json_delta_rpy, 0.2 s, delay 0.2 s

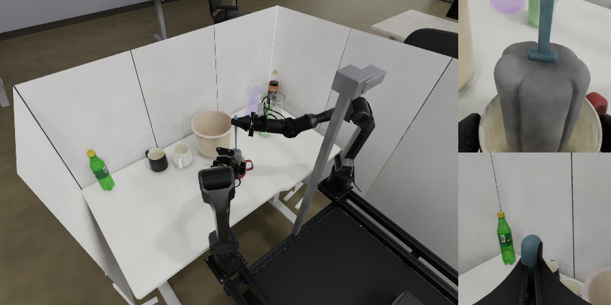R 327 30 349, 67 74 3, 74 -67 -10, 1. L 293 46 148, 41 -76 -50, -84 -53 11, 84. Camera -351 527 1049, 57 -39 -72, -57 -82 0

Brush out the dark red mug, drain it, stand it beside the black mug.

{"right": {"position": {"x": -3.7, "y": 1.4, "z": -26.4}, "rotation": {"roll": -0.2, "pitch": 0.2, "yaw": 0.0}, "grip": 0.00}, "left": {"position": {"x": -0.6, "y": -0.4, "z": 0.2}, "grip": 0.43}}
